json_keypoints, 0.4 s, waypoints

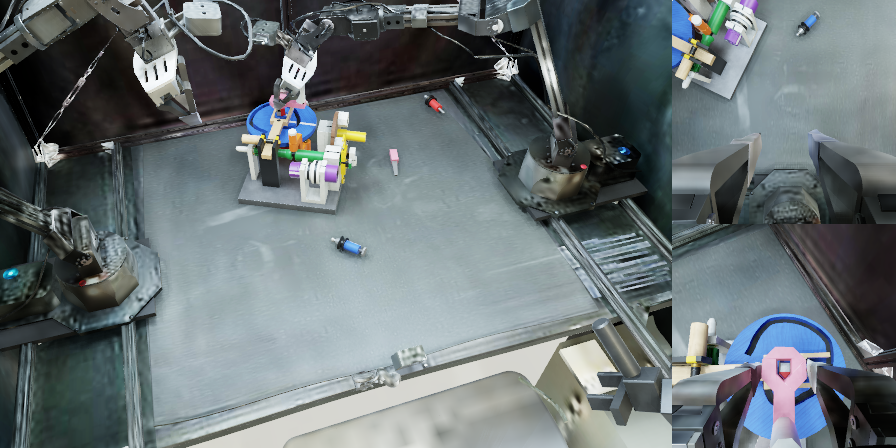R 282 56 159, 25 46 -85, 88 -48 0, 39. L 19 240 349, 0 -38 -93, -100 0 1, 34. Camera -712 228 864, 64 -19 -74, -29 -96 0
{"right": {"points": [251.6, 1.0, 261.4, 256.1, 70.4, 159.3, 308.0, 42.3, 159.5]}, "left": {"points": [19.5, 285.3, 460.4, -7.9, 239.7, 349.5, 45.7, 239.9, 349.2]}}

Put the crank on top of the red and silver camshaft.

{"right": {"points": [251.7, 1.2, 259.6, 258.4, 69.4, 157.5, 305.8, 43.7, 157.7]}, "left": {"points": [19.3, 285.0, 460.5, -8.2, 239.5, 349.6, 45.6, 239.7, 349.3]}}
